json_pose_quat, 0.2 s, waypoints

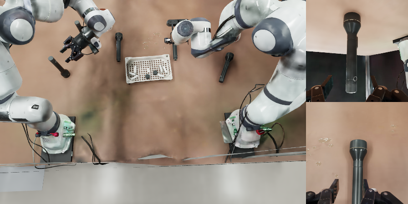R 491 -160 89, 44 3 -90, 3 -100 -2, 46. L 363 472 168, -48 81 -34, -86 -51 1, 69. Camera -232 -19 1112, 31 0 -95, -3 -100 -1
{"right": {"position": [0.491, -0.160, 0.089], "rotation": [0.012, -0.974, -0.012, -0.225], "gripper": 0.046}, "left": {"position": [0.363, 0.472, 0.168], "rotation": [0.283, -0.710, 0.408, 0.500], "gripper": 0.069}}

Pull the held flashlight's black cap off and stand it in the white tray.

{"right": {"position": [0.483, -0.169, 0.094], "rotation": [-0.002, -0.975, -0.006, -0.220]}, "left": {"gripper": 0.068}}
